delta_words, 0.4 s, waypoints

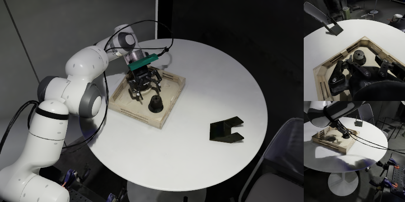R 2 1144 900, 39 66 -64, -89 10 -45, 84. Camera 1220, 0 80 61, 100 0 0

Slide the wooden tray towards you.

R left 37 up 7 near 21 tipaway 22 cw 21 tipleft 3 open 1
